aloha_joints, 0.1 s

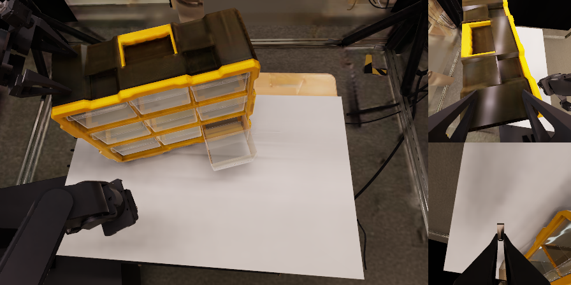R joints -116 5 115 -97 22 57 -37, 415 24 92, 9 4 -100, -26 97 1, 10. L joints 139 -58 -103 124 112 59 -66, 397 255 331, 67 -8 -74, -11 -99 0, 80. Camera 640 -81 703, 0 36 -93, 98 -17 -7
[2.429, -1.004, -1.802, 2.165, 1.957, 1.026, -1.144, 0.80, -2.023, 0.087, 2.007, -1.689, 0.382, 0.993, -0.643, 0.10]

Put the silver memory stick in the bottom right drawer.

[2.420, -1.005, -1.815, 2.171, 1.957, 1.025, -1.150, 0.80, -2.039, 0.076, 2.043, -1.622, 0.492, 0.896, -0.692, 0.05]
